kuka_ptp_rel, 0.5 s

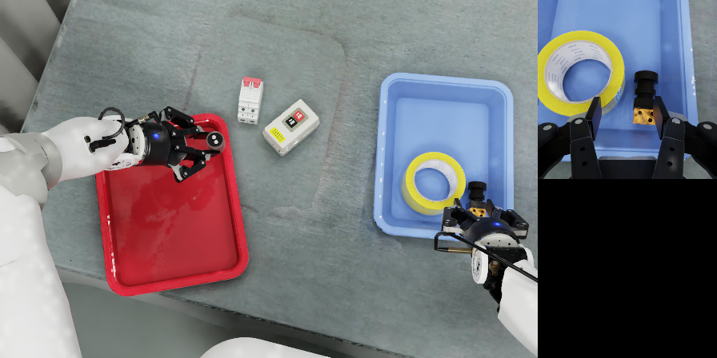R joints -42 -47 74 -91 16 30 23, 458 -278 85, 63 10 -77, 18 -98 2, 54. L joints -77 34 -140 -63 -12 -19 23, 461 204 71, 38 -64 -67, 87 49 2, 32. Camera 118 9 1237, 25 6 -97, 24 -97 0

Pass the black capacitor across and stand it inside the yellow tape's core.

R: PTP_REL {A1 -6.95, A2 -0.61, A3 5.97, A4 -5.82, A5 7.98, A6 -9.69, A7 6.55}
R: GRIP(53.6)
L: PTP_REL {A1 -3.99, A2 -2.44, A3 -0.13, A4 -7.62, A5 -3.50, A6 5.26, A7 -2.37}
L: GRIP(0.0)
